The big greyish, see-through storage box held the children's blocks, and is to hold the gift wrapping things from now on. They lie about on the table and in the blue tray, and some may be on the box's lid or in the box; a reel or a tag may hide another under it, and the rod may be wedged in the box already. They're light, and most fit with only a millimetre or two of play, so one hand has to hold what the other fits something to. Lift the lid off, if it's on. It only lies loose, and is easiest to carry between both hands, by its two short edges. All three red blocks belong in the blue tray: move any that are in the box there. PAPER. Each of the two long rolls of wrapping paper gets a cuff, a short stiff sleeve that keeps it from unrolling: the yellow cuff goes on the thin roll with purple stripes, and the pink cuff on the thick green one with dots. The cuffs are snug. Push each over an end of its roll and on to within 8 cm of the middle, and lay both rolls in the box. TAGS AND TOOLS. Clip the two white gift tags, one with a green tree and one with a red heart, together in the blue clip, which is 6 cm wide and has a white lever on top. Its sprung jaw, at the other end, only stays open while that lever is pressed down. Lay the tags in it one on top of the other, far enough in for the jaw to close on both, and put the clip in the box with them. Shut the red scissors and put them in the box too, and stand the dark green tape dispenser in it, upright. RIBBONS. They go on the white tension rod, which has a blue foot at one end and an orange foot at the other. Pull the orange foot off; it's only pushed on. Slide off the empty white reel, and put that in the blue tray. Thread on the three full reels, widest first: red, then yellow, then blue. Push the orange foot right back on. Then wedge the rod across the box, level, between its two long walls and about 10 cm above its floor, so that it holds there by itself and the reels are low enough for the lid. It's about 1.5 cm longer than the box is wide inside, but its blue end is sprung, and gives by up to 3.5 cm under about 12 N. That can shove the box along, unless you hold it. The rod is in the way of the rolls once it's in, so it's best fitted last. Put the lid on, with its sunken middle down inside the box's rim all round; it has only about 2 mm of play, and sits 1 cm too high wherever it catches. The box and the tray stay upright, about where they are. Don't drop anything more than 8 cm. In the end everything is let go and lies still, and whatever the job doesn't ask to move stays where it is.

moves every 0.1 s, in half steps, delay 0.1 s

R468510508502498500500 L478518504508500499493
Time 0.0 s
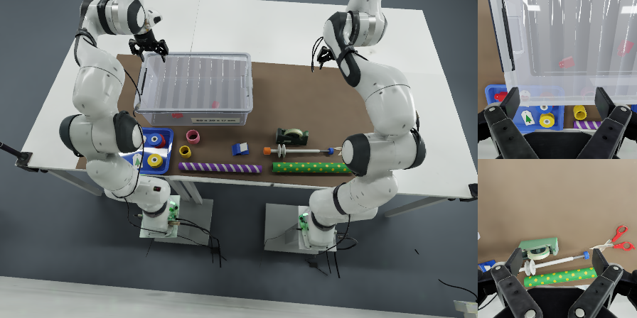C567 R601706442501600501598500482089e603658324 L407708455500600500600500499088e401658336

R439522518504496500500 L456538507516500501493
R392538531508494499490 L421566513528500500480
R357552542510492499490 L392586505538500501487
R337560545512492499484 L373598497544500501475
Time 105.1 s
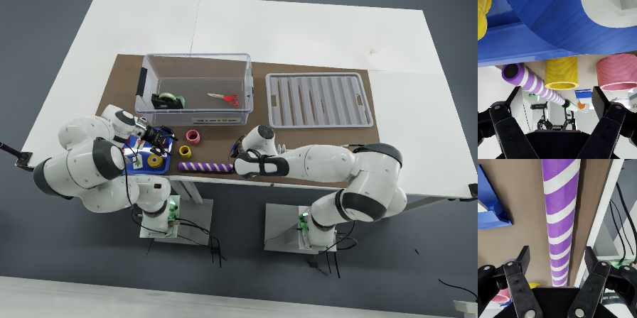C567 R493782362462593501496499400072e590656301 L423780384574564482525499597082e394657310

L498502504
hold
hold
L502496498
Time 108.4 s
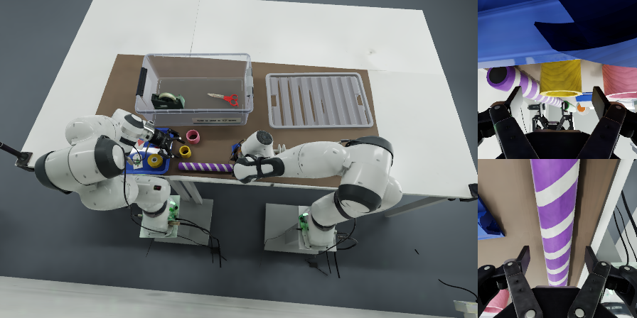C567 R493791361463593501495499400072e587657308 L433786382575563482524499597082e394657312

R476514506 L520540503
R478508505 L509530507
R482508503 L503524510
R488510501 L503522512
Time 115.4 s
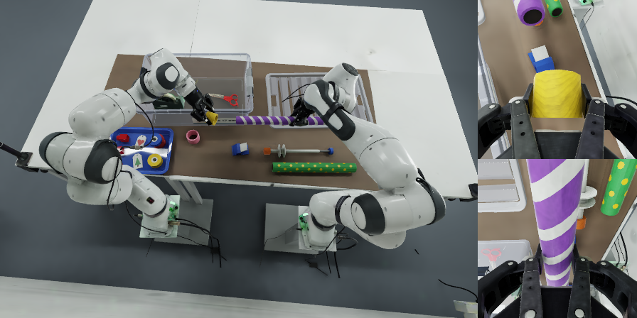C567 R561740399463593500499499400038e602658282 L474738400554575462459485410054e393657318

R498500496 L580514531531552484490
R500502496 L588518526519536491490
R500504496 L572522525510520497490
R500504496 L556524524506514498490
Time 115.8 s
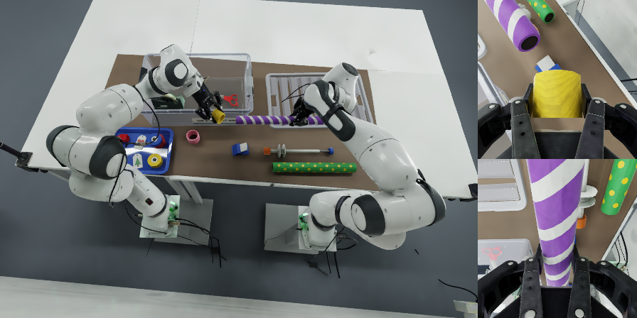C567 R561739399463593500499500400038e602658282 L481737401551577461442497419054e395656322

R500504498 L540524525504508498490
L530522524504506496490
L528520522504506496490
L528520522504506496490
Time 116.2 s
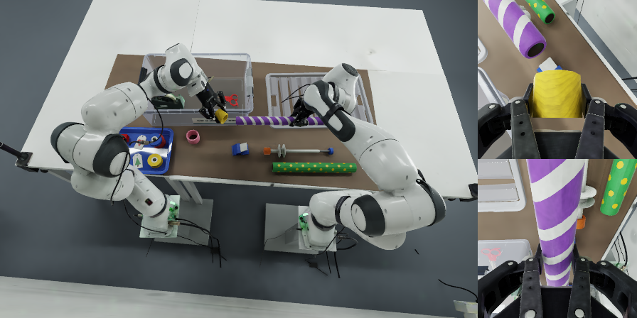C567 R561740399463593500499500400038e602658282 L483737402550577461440498420054e398656324

L527520518502506496490
L525516514
L521510509
L510504503
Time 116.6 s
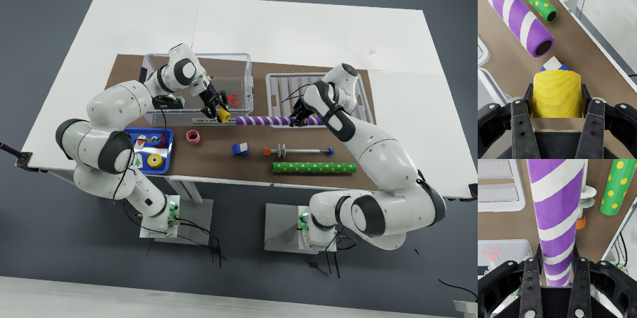C567 R561740399463593500499500400038e602658282 L486740404549577460438499421054e400657326

L502496500
L498492496
L496492494
L495494492
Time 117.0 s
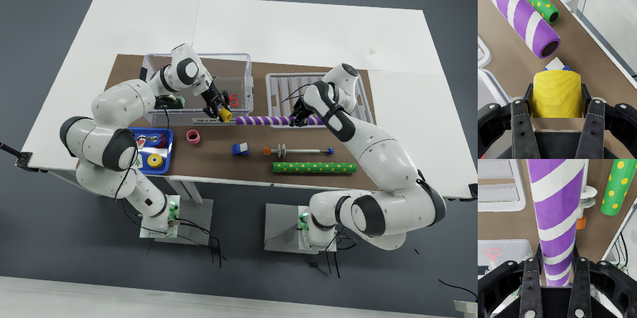C567 R561740399463593500499500400038e602658282 L487741405550577460438499421054e401657328

L493494492
L493494492
L493494492
L493496492
L493498492
L493502492
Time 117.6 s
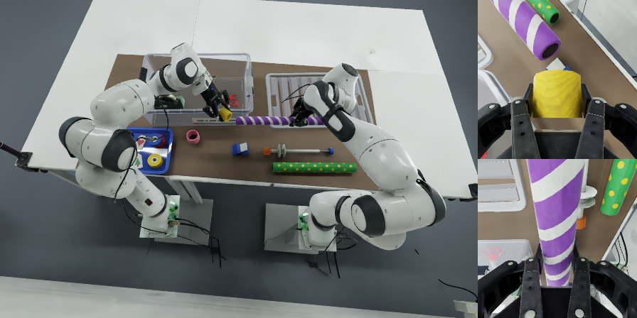C567 R561740399463593500499500400038e602658282 L487740405550577461438500421054e401657327

L496502494
L496502498
hold
hold
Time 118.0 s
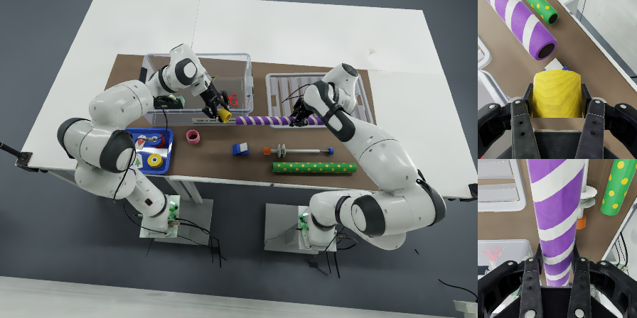C567 R561740399463593500499500400038e602658282 L486740404551577460438500421054e400657327

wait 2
L514502501
L526502500
L538502501
L548502503
L553504506
L557506512
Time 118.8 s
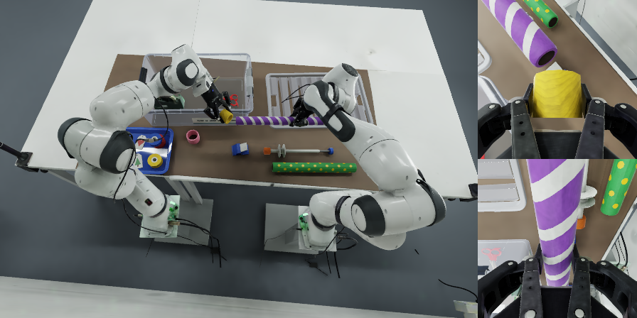C567 R561740399463593500499500400038e602658282 L489739402551576460438500422054e401657327

L545508515
L535510520
L529510512
L528510504
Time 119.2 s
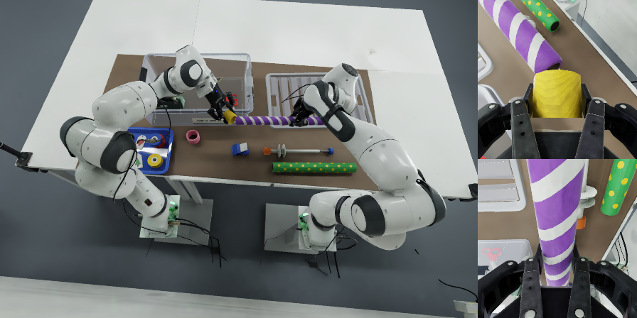C567 R561740399463593500499500400038e602658282 L492739402551576460438500422054e402657327

L530508496
L529508488
L533508486
L535508482
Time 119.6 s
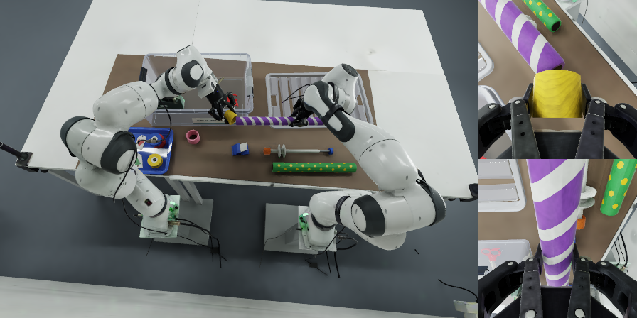C567 R561740398463593500499500400038e602658282 L494739401551577460438500421054e402657327

L539506481
R500496502 L543504483
R500496502 L539504485
R502498504 L531504490
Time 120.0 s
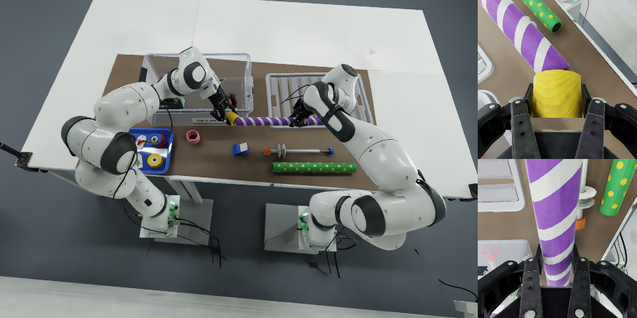C567 R561740398463593500500500400038e602658282 L496740400550577461438500421054e402657327

R502498504 L526504492498488500490
R502498504 L523504490498476500490
L523506488498466500490
L517504485500462500490
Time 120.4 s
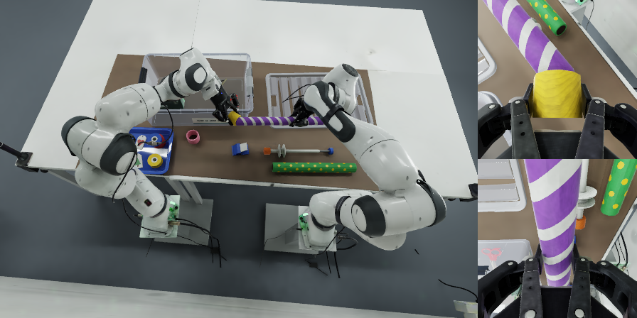C567 R561740399463593501499500400038e602658281 L498740400553577464445499416054e401656325

L515500483500460500490
R494500498 L515498483502458498490
R494500498 L515496485502458498490
R494500498 L517496485502458498490
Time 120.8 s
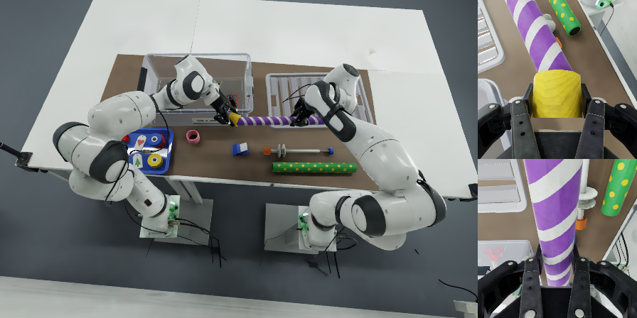C567 R562740399463593501499500400038e602658281 L499741400559577476463499407054e397656319

R494500498 L519496487500458498490
R494500498 L521496489500458498490
R494500498 L524496492500458498490
R494500498 L524494494502458498490
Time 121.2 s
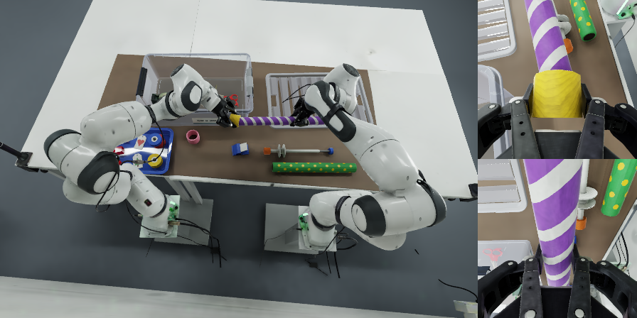C567 R562740399463593501499500400038e602658281 L500741399563577489483499401054e393657313

R496500498 L532494496502466498490
L536492498502474498490
L542492501500484498490
L548490505500492498490
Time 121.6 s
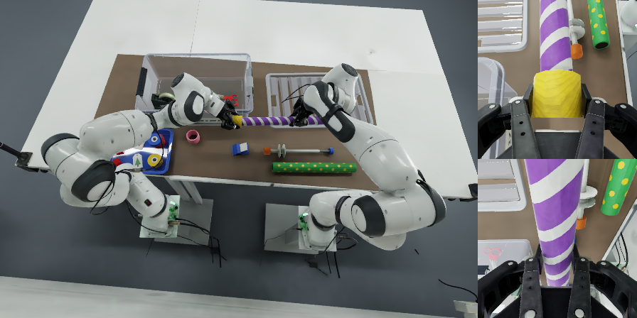C567 R561740399463593501499500400038e602658281 L503741399564577498498499400054e391657310

L542490505
L538492505
L534494506
L534494506
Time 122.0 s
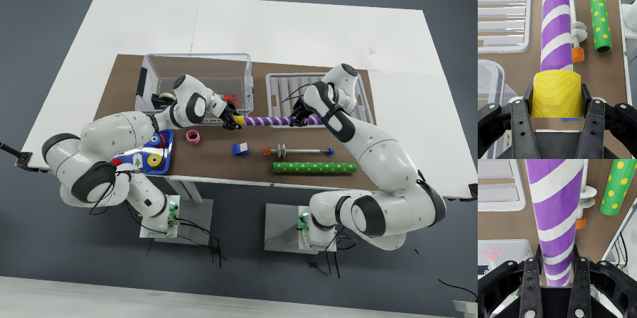C567 R561740398463593500499500400038e602658281 L504741398564577500500500400054e392657310

L530494506
L522498506
L514500505
L504502504
